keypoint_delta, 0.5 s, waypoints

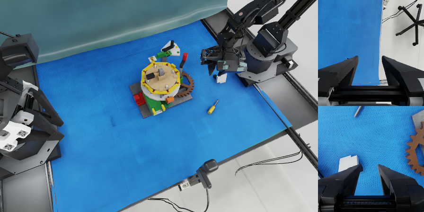R 237 565 443, -1 99 -10, -100 0 4, 28. L -198 348 127, 57 81 -13, 41 -42 -81, 37. Camera 646, 2 89 46, 100 -2 0

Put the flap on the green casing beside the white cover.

R513510538513499504506500480 L500500500502498497498502504
